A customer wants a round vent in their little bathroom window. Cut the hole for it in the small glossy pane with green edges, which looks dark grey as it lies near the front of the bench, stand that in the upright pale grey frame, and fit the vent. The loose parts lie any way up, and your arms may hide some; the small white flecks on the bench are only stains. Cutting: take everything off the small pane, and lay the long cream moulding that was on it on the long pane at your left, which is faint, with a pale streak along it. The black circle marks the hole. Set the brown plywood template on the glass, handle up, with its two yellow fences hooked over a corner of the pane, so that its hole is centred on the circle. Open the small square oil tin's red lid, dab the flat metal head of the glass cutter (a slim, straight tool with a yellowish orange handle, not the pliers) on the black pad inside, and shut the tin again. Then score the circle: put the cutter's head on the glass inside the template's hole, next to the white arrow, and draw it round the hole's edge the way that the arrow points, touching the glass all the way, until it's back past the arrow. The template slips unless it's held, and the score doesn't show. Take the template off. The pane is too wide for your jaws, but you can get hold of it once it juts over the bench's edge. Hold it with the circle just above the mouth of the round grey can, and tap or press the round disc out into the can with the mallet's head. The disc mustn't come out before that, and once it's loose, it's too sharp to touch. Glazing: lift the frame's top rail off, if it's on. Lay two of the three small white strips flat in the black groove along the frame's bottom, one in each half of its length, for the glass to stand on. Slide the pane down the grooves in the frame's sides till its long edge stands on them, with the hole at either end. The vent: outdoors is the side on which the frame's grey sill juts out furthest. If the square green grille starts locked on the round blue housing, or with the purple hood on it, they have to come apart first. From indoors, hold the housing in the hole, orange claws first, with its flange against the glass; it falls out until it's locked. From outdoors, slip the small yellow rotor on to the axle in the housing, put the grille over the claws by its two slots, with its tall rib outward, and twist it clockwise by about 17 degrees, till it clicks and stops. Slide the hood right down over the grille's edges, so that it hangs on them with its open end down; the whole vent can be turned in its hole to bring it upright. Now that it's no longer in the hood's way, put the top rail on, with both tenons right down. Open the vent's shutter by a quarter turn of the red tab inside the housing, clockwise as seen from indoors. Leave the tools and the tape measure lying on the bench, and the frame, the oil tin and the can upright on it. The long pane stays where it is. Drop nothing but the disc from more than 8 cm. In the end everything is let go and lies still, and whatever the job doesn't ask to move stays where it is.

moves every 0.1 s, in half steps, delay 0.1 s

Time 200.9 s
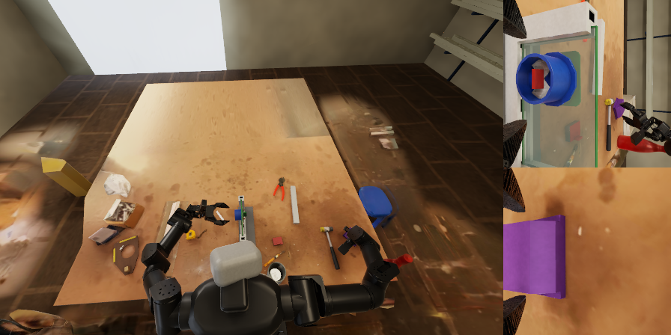C551 R665821363539587531437501577092e614716278 L464793386594534509509501400090e388743301

R506514511
R502508506502500499474
R500502503502500499474
R499500498500500500479
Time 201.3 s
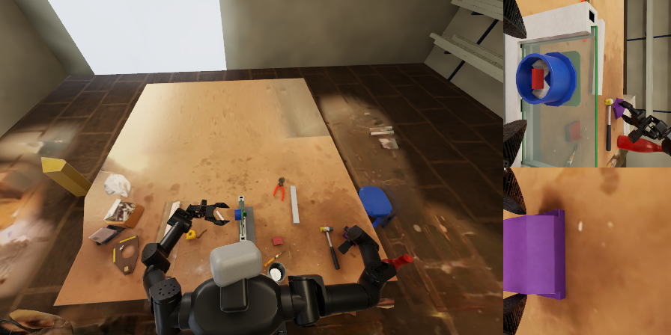C551 R666823364539586532437500578078e613718279 L464793386594534509509501400090e388743301

R499500498500500500489
R500500500500500500489
R500500500500500500489
hold
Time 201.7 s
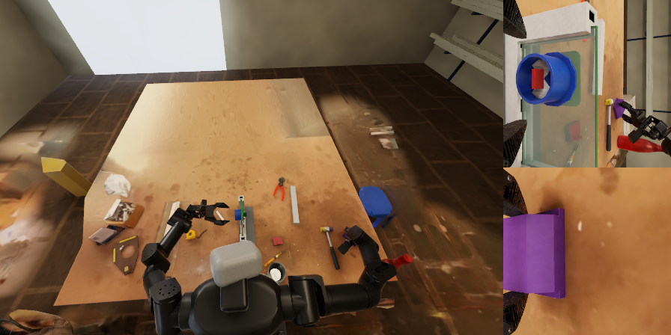C551 R666823364539586532437500578078e613718279 L464793386594534509509501400090e387743300

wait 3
L500500500487494497460
L500500500475488495460
R500480500 L499502498460482492460
R500458500 L499502498448478490460
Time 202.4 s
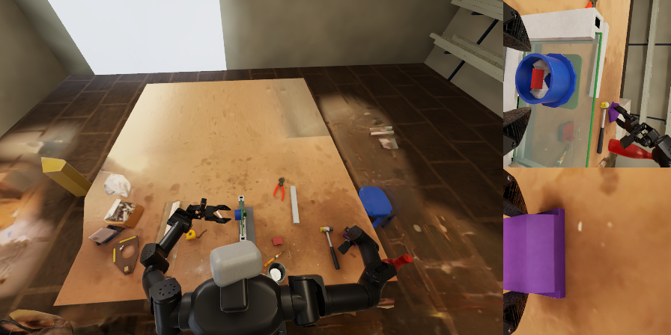C551 R665822364539587532437500578078e614716279 L464793386594531511517482403052e386743300

R473442504498502507490 L499502498446478490467
R442438508494504515490 L499500498447478489478
R406450517492504522490 L498498501447476489491
R384462522492506525490 L498498501446476490500
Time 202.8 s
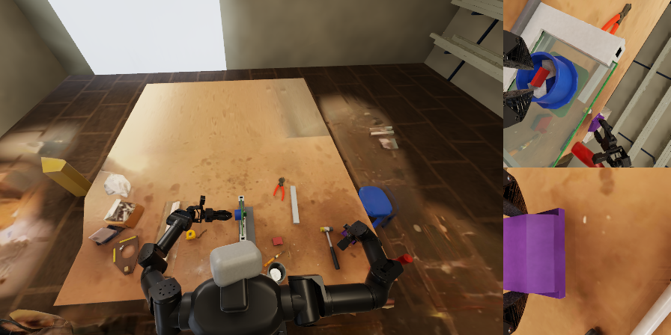C551 R655811364532591526440498580078e615709278 L463794385595528515529443423020e385742300

R368466528491506528490 L498496501446478490500e512508506
R369466526491506530490 L498496504447476489500e518510506
R369466529491508530490 L501494504447474486500
R372466529493508529490 L497502500444476489500
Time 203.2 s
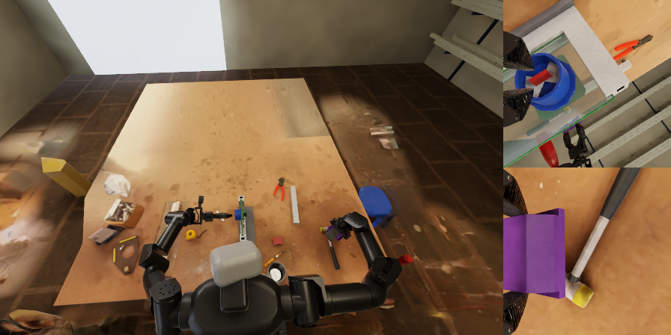C551 R628805367513598515447494584078e614712280 L463794385594528520534416458020e387743301

R366466532494508531490 L498502501444476489500
R369466526491508530490e481554521 L498498504447476489500
R367464526491506530490e476558525 L498496504458480490500
R368464528493508529490 L500500503467484491500
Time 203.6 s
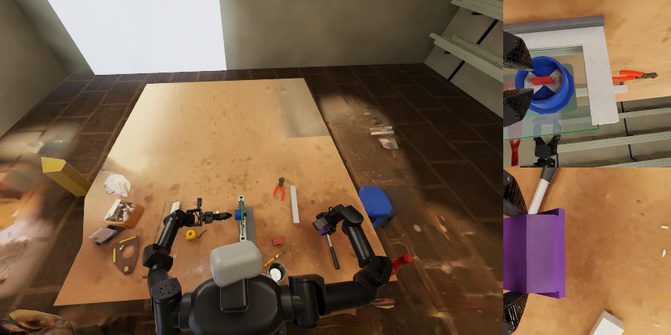C551 R601800371492599507454490588078e611720284 L462794385592530525531405498020e391744303

R369464526493508529490 L500502500482492494500
R368464525491508530490
R370466523491508530490
R367466523491506530490
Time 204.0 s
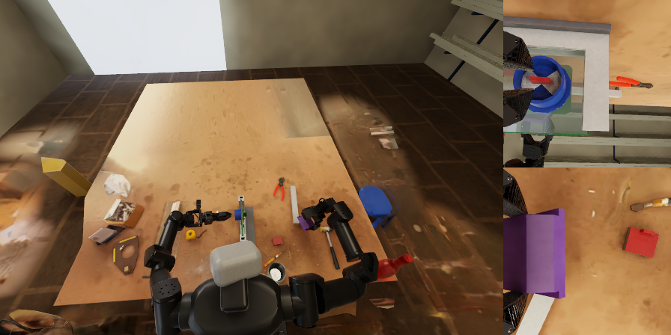C551 R574793375471596501464488592078e605729291 L462794385592529526528404507020e392744303

R367468520491506530490
R367466520491508530490
R369466519490508529490e468518536
R369466519490506529490e466514538
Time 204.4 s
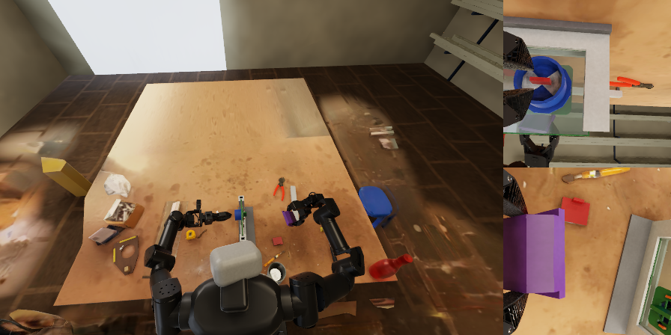C551 R547787379451587496473489596078e597736298 L462794385592529525528404507020e392744303

R371466519490506529490
R369466519490508529490
R369466519490508529490
R367466518491506530490 Le493490503
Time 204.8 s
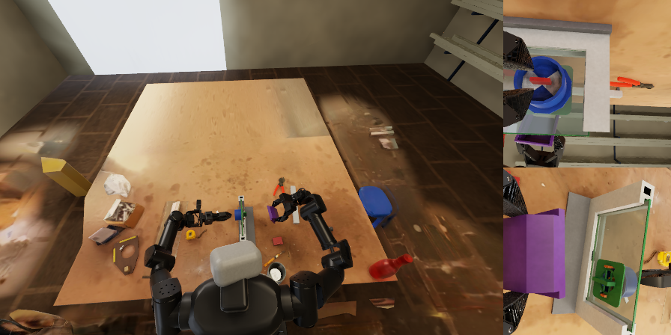C551 R520780383433574493481492598078e588741305 L462794385592529525528404507020e392744303

R370466518491508530490 Le491488505
R373468518488508530490e441520529 L496506498
R379468516489508527490e440518528
R386470515490508526490
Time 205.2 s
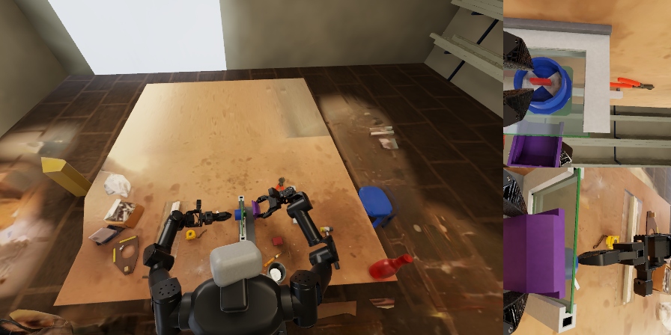C551 R494774386419558492489497599078e577746310 L462794385592529525529404507020e391743303

R424492511494504518490
R462516507498502510490
R489516506
R494508499
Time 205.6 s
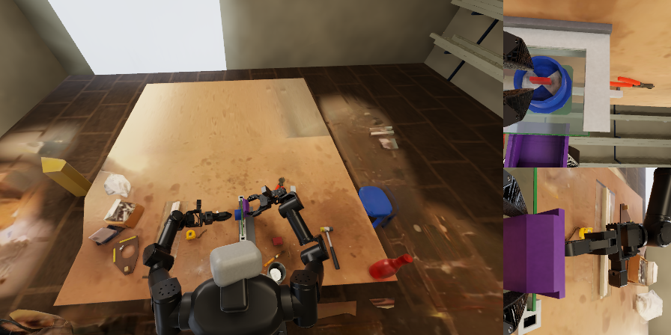C551 R483775387414550492491499600078e569748312 L463794385592529525528404507020e391743303

hold
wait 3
R497502505499500498490
R493504508497500497490
R492506506
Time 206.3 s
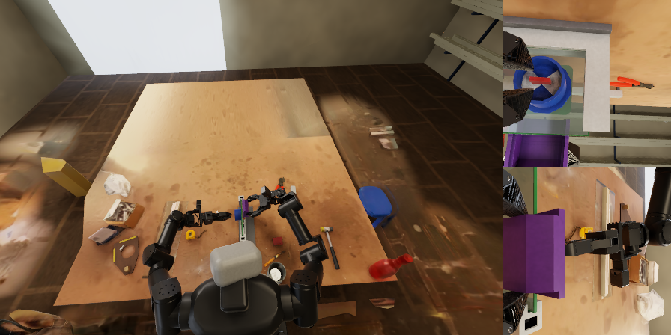C551 R482775388414551492491500600078e568749313 L463794385592529525528404507020e391743303

R494508505
R497512503
R498514501
R500514500
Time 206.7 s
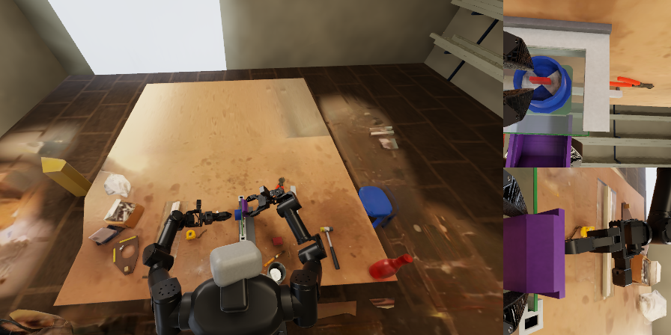C551 R482777389414551492491500600078e567749314 L463794385592529525528404507020e391743303

R500516500
R500520500
R500522500
R502532499
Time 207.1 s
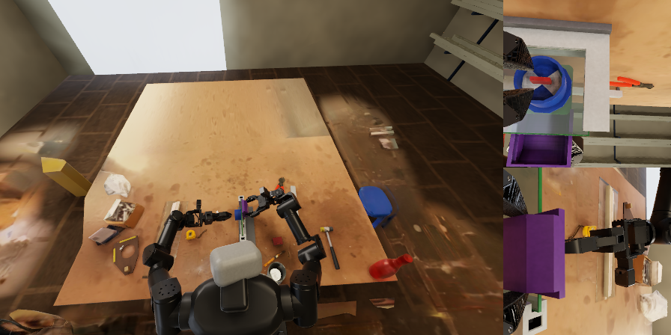C551 R482781389414551492491500600078e566749313 L463794385592529525528404507020e391743303

R502534499
R502538499
R500536500
R500536500
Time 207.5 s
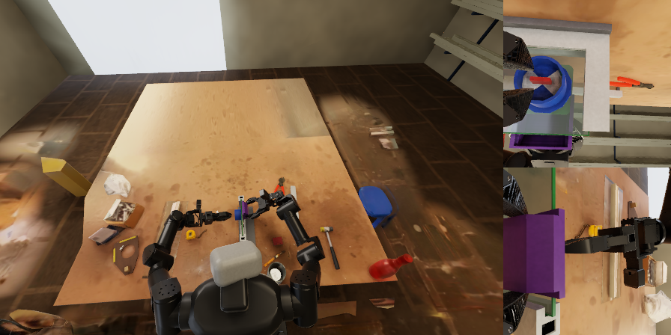C551 R482787389414551492490500600078e565750313 L463794385592529525528404507020e391743303

R502536499
R502536499
R502536499
R500530500
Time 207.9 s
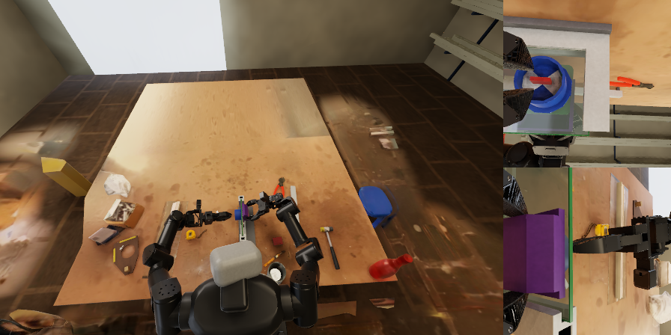C551 R482794389414551492490500600078e563751312 L463794385592529525528404507020e391743303

R500524500
R500518500
R502516499
R502510499
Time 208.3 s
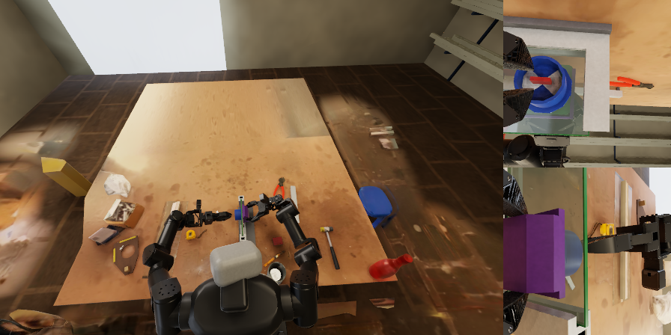C551 R482798389414551492491500600078e562752313 L463794385592529525528404507020e391743303

R500504500
hold
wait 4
L514506504
L526510507498500501500
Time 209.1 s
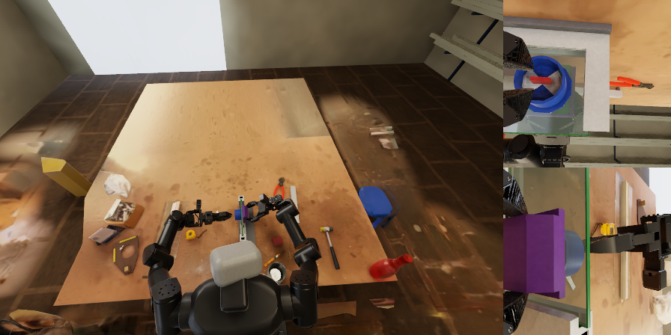C551 R482798389414551492491500600078e562752313 L463794386592529526528404507020e392743304

L535512505
L531510506
L525510505
L521510504
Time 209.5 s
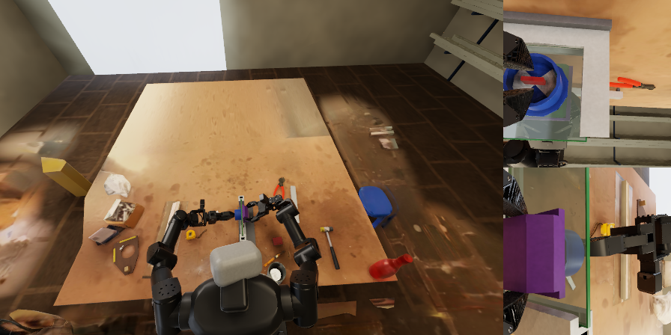C551 R482798389414551492491500600078e562752313 L469796387592530525529404507020e395744305

L514506501497500500490
L506504501497500500490
L502502499500502500493
hold
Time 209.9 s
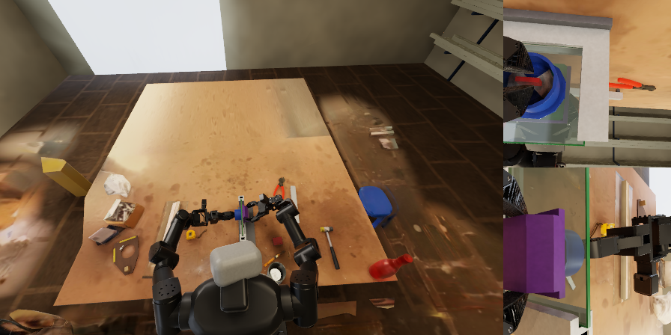C551 R482798389414551492491500600078e562752313 L470797388592529525528404508011e396744306

L503504497
L503504497
L503504497
L500502497
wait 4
L500502497511504504500
L500502500523506507500
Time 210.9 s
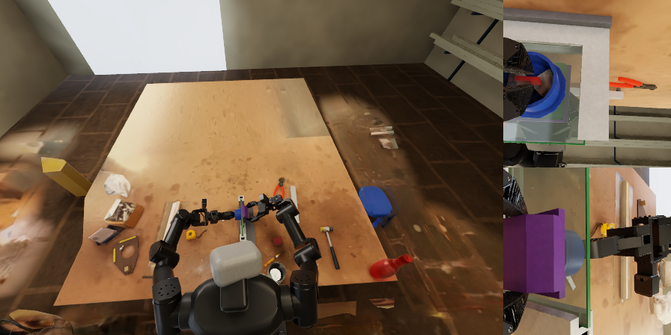C551 R482798389414551492491500600078e562752313 L471797388592530525530405504011e396744306

L500502500533510509500
L499502498539512510500
L499502498540512511500
L499502498540512511500
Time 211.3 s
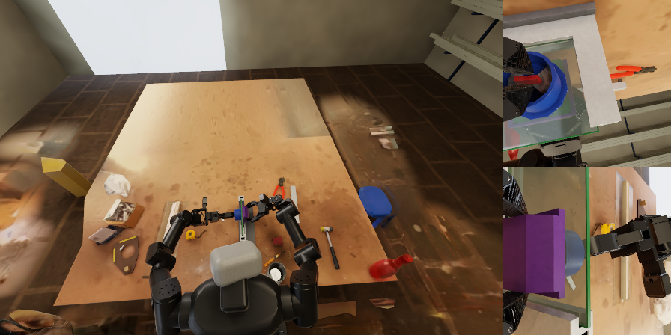C551 R482798389414551492491500600078e562752313 L471796388592529525535410476011e392744303

L497504497540514511500
L497504497540514511500
L497504497540512511500
L497504497540512511500
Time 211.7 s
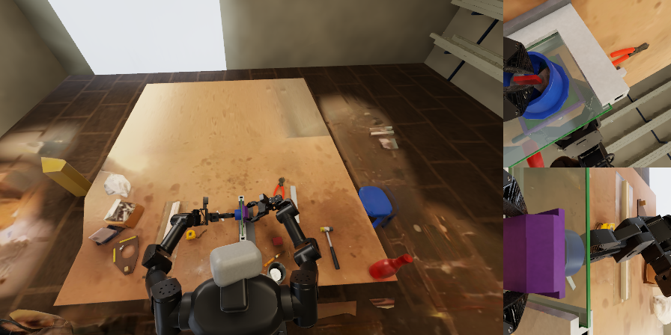C551 R482798389414551492491500600078e562752313 L471796388592529525538425446011e388745299

L497504497540512511500
L497506497540512511500e496516480
L496506498540512511500e499516480
L497506500539512510500
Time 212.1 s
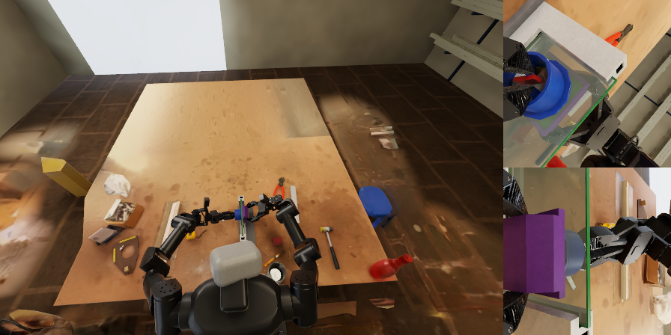C551 R482798389414551492491500600078e562752313 L471796388592529525537449423011e387747296

L496506498539512513500
L496506498539510513500
L496506498540512511500
L496506498540512511500
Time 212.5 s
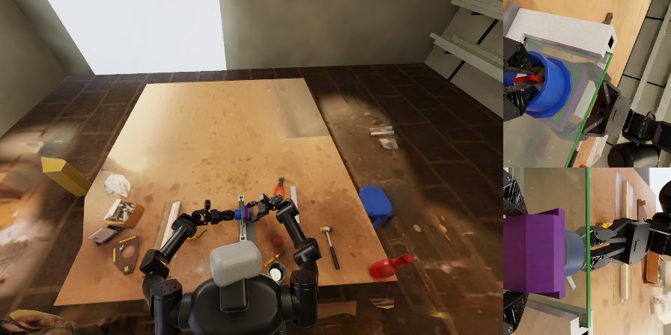C551 R482798389414551492491500600078e562752313 L471796388592529525532478408011e387748294

L494508499537510511500
L496506501537512511500
L496506501539512513500e515516496
L496502501540512511500e517516496
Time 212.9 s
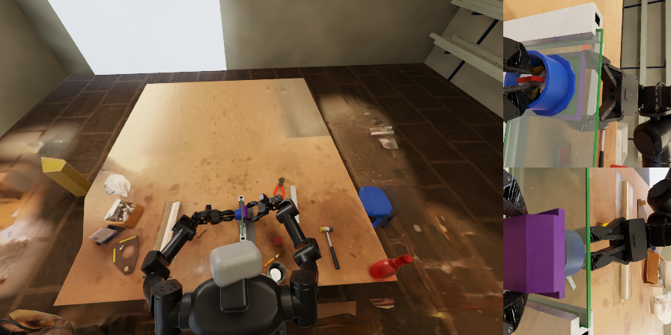C551 R482798389414551492491500600078e562752313 L471798388592531525523509403011e388750293

L498492501535510505500
L497494503528508506500
L498496504514504501500
L498496504
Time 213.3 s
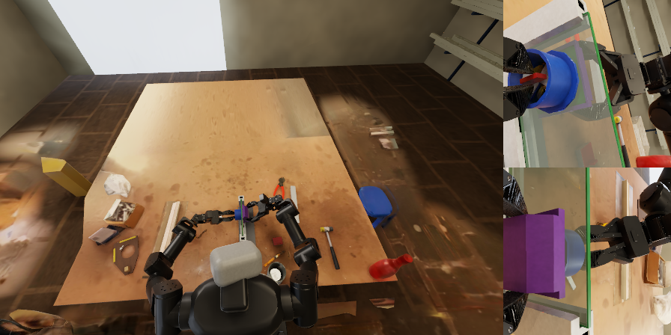C551 R482798389414551492491500600078e562752313 L471798388592530525517529406011e390752293

L498496501
L498496501
L498494504
L500496503
L498496501
L498496501
L498496501
L498496501
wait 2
R500500500499500498515 L498498501500500500510
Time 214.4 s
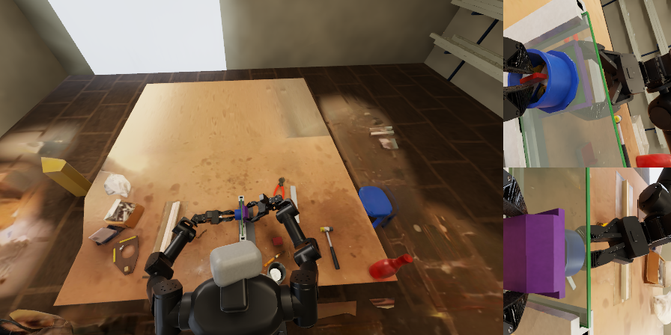C551 R482798389414551492491500600078e562752313 L470797388592530525517529406011e391752293

R499500498499500498515 L498498501500500500510
R497494500500500500512 L500500500501500502507
R498492501501500502506 L503504497
R500494503 L502506496
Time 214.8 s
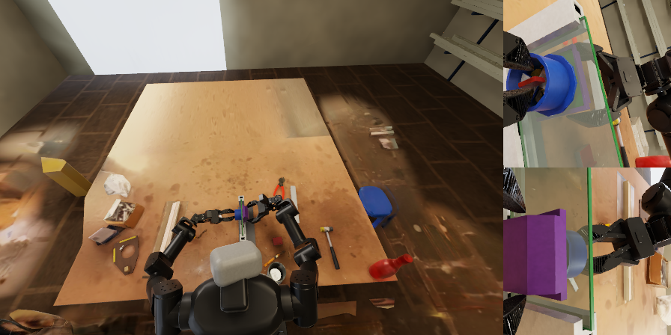C551 R482799389415552491491501600092e562752313 L470796388592529526517530406020e390752293

R500496503 L500506497
R500496503 L500504497
L503502497
R518484503 L481494492
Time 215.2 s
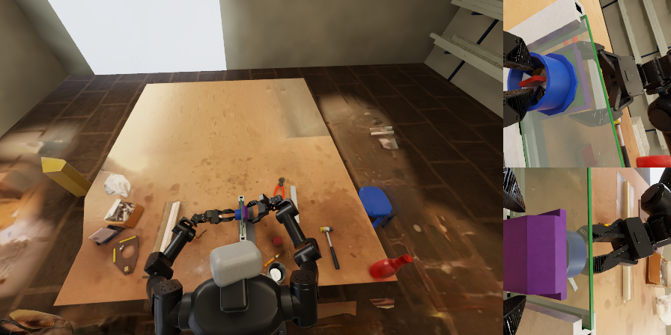C551 R482799389415552492491501600092e563751312 L470797388592529526517530406020e388751292

R539474504 L457486488500498500500
R573470513509496492500 L426464485500482500500
R592470515516490485500 L411446479500468500500
R591486524530482473468 L423452472501474502500
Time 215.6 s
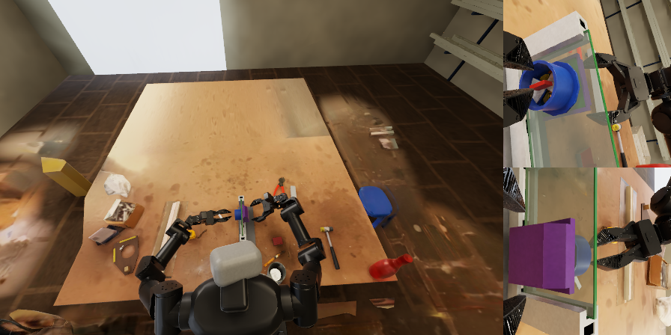C551 R495793390418556491487497599092e568748313 L457790386588529538529529409020e380748285

R581506527538476464468 L447464476500482500500e450474438
R576520521538474461473 L474482487500492500500e481492467
R577520522538476461489 L492492496
R577520522538476461500
